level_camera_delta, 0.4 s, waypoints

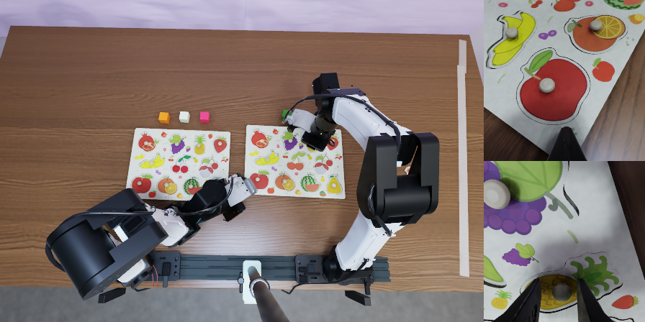R 219 776 294, -1 100 0, 48 0 88, 24. L 23 776 144, 70 58 41, 50 0 -87, 0. Camera 795, 1 96 29, 100 -1 0

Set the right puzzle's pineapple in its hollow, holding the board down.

R504471498499501500499 L489517493495499508500
